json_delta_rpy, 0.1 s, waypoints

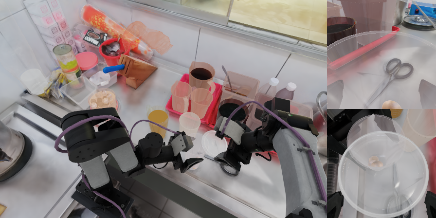R 281 -80 200, 1 57 -82, 100 1 2, 87. L 272 -1 117, 66 -73 -18, -74 -67 1, 80. Camera -60 -49 767, 54 29 -79, 48 -88 0

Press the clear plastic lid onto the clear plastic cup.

{"right": {"position": {"x": -3.1, "y": 14.6, "z": -4.3}, "rotation": {"roll": 1.9, "pitch": 1.8, "yaw": -1.0}, "grip": 0.92}, "left": {"position": {"x": 0.0, "y": -0.5, "z": -0.8}, "rotation": {"roll": 0.8, "pitch": 0.3, "yaw": 0.2}, "grip": 0.86}}
